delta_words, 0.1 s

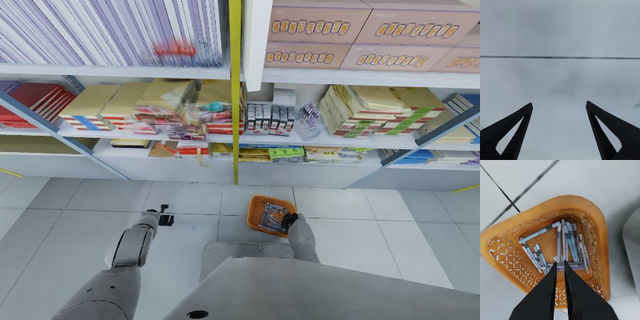R 314 1036 144, -2 100 8, -56 5 -82, 12. L -513 1103 156, 0 100 0, 100 0 -1, 89. Base. Camera 1153, 1 85 53, 100 -1 0

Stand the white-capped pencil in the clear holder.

R right 13 down 15 tipnear 3 cw 1 tipright 1 open 1 L right 0 B500500500
